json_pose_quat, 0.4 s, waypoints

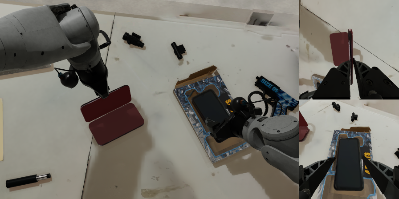R 377 -258 61, 55 28 -79, 45 -89 -1, 82. L 424 77 87, -21 -18 -96, 86 43 -27, 8. Camera 85 -14 865, 39 -5 -92, -3 -100 4
{"right": {"position": [0.377, -0.258, 0.061], "rotation": [0.079, -0.920, -0.218, -0.317], "gripper": 0.082}, "left": {"position": [0.424, 0.077, 0.087], "rotation": [0.041, -0.517, -0.844, 0.135], "gripper": 0.008}}

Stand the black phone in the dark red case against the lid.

{"right": {"position": [0.377, -0.258, 0.060], "rotation": [0.078, -0.920, -0.217, -0.316]}, "left": {"position": [0.437, 0.060, 0.085], "rotation": [0.063, -0.671, -0.729, 0.118], "gripper": 0.000}}
